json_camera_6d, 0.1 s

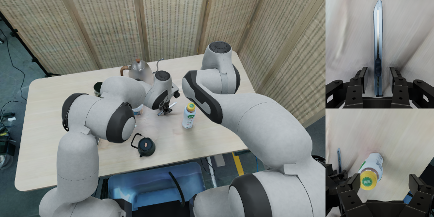R 185 -39 947, 1 48 88, 63 67 -38, 70. L 3 9 1221, 1 48 88, 62 68 -38, 32. Camera 1096, -1 -48 -88
{"right": {"position": [0.185, -0.039, 0.947], "rotation": [0.774, -0.560, 0.296, 0.633, 0.675, -0.379], "gripper": 0.070}, "left": {"position": [0.003, 0.009, 1.221], "rotation": [0.783, -0.549, 0.292, 0.622, 0.683, -0.383], "gripper": 0.032}}

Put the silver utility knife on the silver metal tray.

{"right": {"position": [0.185, -0.038, 0.947], "rotation": [0.774, -0.561, 0.295, 0.633, 0.674, -0.379], "gripper": 0.070}, "left": {"position": [0.003, 0.008, 1.218], "rotation": [0.783, -0.550, 0.291, 0.622, 0.683, -0.382], "gripper": 0.029}}
